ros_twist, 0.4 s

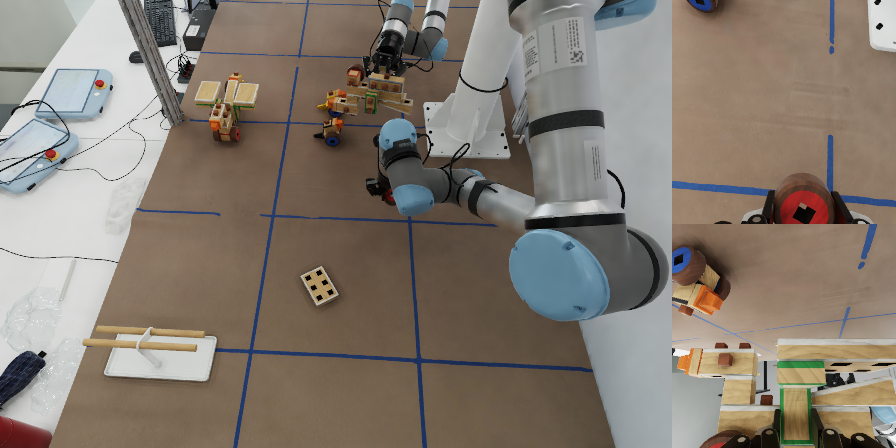R 307 66 217, 24 93 -28, -96 27 4, 31. L 261 383 99, -9 -26 -96, -99 -6 11, 52. Camera 385 1124 1007, 2 -57 -82, -100 -4 0

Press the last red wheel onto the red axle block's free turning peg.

right_twist: {linear: {x: 0.000, y: 0.000, z: 0.000}, angular: {x: 0.00, y: 0.00, z: 0.00}}
right_gripper: {position: 0.000}
left_twist: {linear: {x: 0.124, y: -0.203, z: 0.138}, angular: {x: -0.98, y: 0.33, z: 0.06}}
left_gripper: {position: 0.012}
